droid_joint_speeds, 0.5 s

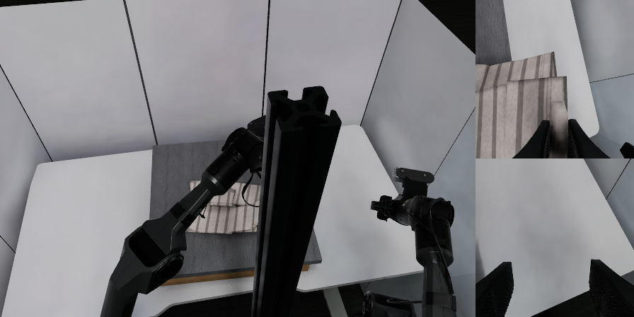R joints -23 46 -43 1 57 -1, 195 -387 264, 56 -20 -81, -38 -93 -3, 57. L joints -58 119 -135 1 65 -51, 309 -161 355, 37 -60 -71, -22 -79 57, 12. Camera -258 74 1049, 65 -11 -75, -17 -99 0

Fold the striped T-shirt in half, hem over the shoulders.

[0.00, 0.00, 0.00, 0.00, 0.00, 0.00, 0.41, 0.24, -0.45, 0.65, -0.24, -0.19, 0.23, 1.00]
